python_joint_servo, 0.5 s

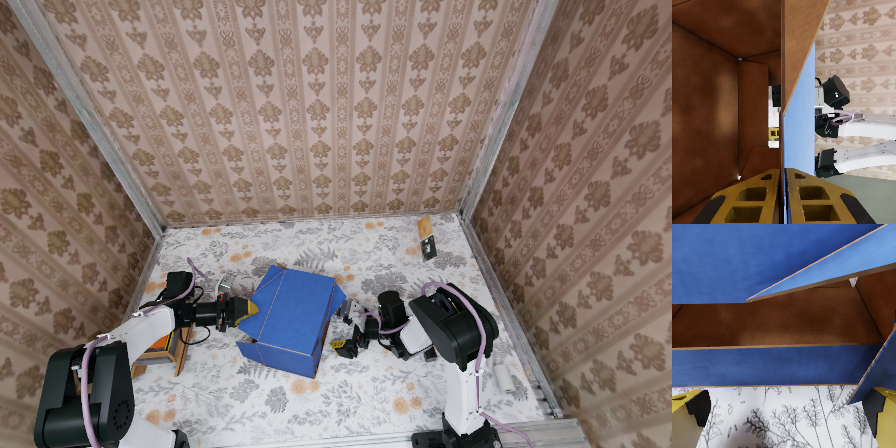R joints 21 114 30 51 -49 -23, 296 -58 33, 24 90 -37, 96 -28 -5, 90. L joints 2 92 49 -24 71 -15, 305 160 153, 16 -94 -30, -10 -32 94, 3. Camera -89 -35 896, 67 -4 -74, -7 -100 -1
right.servo_j([0.373, 1.991, 0.528, 0.885, -0.847, -0.403])
right.gripper.move(0.090)
left.servo_j([0.032, 1.608, 0.859, -0.423, 1.233, -0.267])
left.gripper.move(0.003)

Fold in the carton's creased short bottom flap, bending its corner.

right.servo_j([0.442, 1.965, 0.512, 0.972, -0.755, -0.348])
left.gripper.move(0.000)
